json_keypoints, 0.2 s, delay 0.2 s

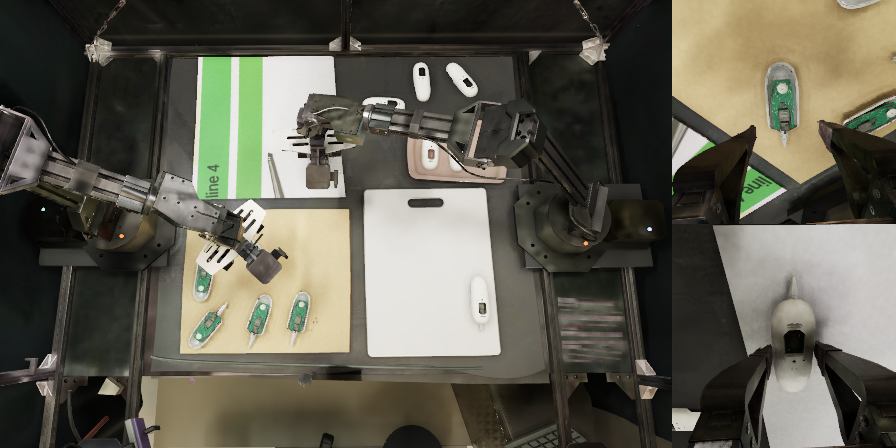R 158 53 30, 0 0 -100, -3 100 0, 36. L -51 211 66, 0 -1 -100, -78 63 0, 56. Camera -218 16 986, 22 0 -98, 0 -100 0
{"right": {"points": [158.9, 52.9, 150.2, 159.4, 24.4, 30.3, 157.6, 80.9, 30.1]}, "left": {"points": [-50.7, 211.8, 185.7, -80.3, 234.3, 65.5, -21.5, 186.9, 65.9]}}

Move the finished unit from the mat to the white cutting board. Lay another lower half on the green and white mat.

{"right": {"points": [158.4, 53.6, 148.0, 159.4, 18.5, 28.1, 156.6, 88.2, 27.9]}, "left": {"points": [-44.6, 212.2, 149.5, -74.5, 235.9, 29.6, -16.1, 187.9, 29.3]}}
